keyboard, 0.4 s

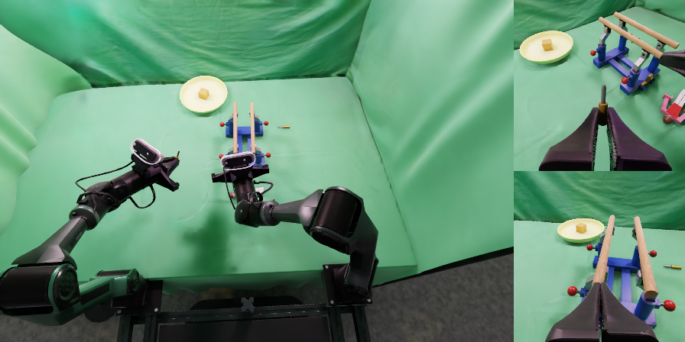R -51 754 431, -19 33 92, 98 1 20, 0. L -231 728 401, 52 50 69, 80 -1 -60, 9. Camera 883, 1 89 46, 100 -1 0

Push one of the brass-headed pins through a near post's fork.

R> r1 L> x9
